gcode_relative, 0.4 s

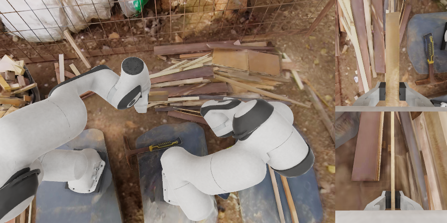R 339 -449 23, 17 9 -98, 99 -4 16, 4. L 344 -26 257, 0 1 -100, -99 -16 0, 20. Camera 80 -170 1098, 22 3 -97, 12 -99 0

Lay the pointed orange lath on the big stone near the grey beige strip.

T1 G91 G1 X0.3 Y-4.3 Z19.7 A0.0 B0.0 C0.2 S0.0
T2 G91 G1 X0.0 Y0.0 Z0.0 A0.0 B0.0 C0.0 S0.0
